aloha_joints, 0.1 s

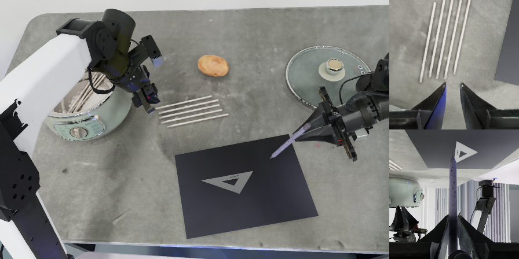R joints 0 117 87 -86 -61 59, 318 -151 138, -22 88 -42, -97 -24 1, 9. L joints -13 109 96 -61 16 47, 408 168 136, 16 -34 -93, -88 -48 2, 15. Camera -3 6 720, 49 9 -87, 7 -100 -7
[-0.220, 1.910, 1.672, -1.057, 0.276, 0.821, 0.17, -0.004, 2.044, 1.510, -1.494, -1.067, 1.037, 0.10]

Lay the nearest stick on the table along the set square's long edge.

[-0.255, 1.948, 1.633, -0.975, 0.299, 0.864, 0.17, -0.004, 2.044, 1.510, -1.494, -1.067, 1.037, 0.00]
